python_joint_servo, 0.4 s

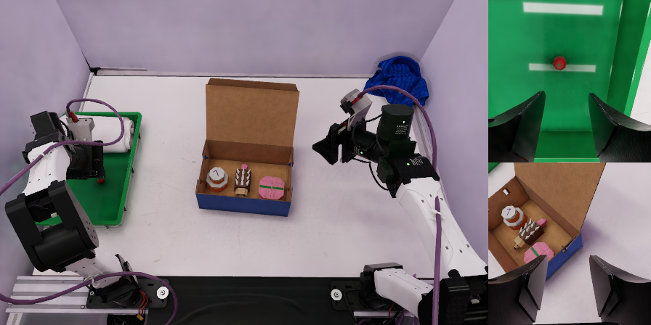R joints 7 63 54 -18 -35 -9, 316 -178 235, 66 66 -37, 66 -74 -14, 49. L joints 26 88 62 -39 13 22, 302 434 87, 47 -2 -88, 3 -100 4, 49. Camera -178 9 943, 52 1 -85, 1 -100 0
right.servo_j([0.115, 1.102, 0.934, -0.315, -0.617, -0.148])
right.gripper.move(0.049)
left.servo_j([0.461, 1.539, 1.077, -0.681, 0.233, 0.383])
left.gripper.move(0.049)

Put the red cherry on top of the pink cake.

right.servo_j([-0.094, 1.291, 0.912, 0.053, -1.090, -0.235])
right.gripper.move(0.050)
left.servo_j([0.478, 1.536, 1.030, -0.576, 0.265, 0.436])
left.gripper.move(0.050)
